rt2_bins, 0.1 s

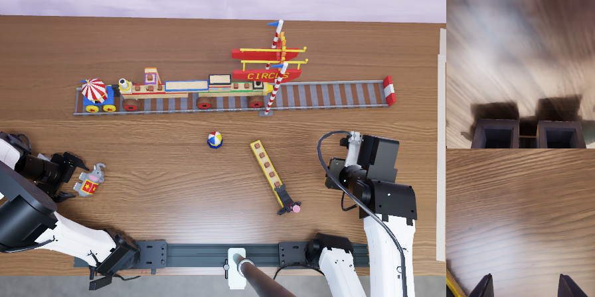R 206 -282 169, 41 -6 -91, -16 -99 0, 31. L 199 411 26, -5 -34 -94, 91 -41 10, 81. Camera 40 21 912, 28 -2 -96, 0 -100 2

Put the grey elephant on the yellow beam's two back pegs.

0 128 128 128 128 128 128 176 128 128 128 128 128 128 38
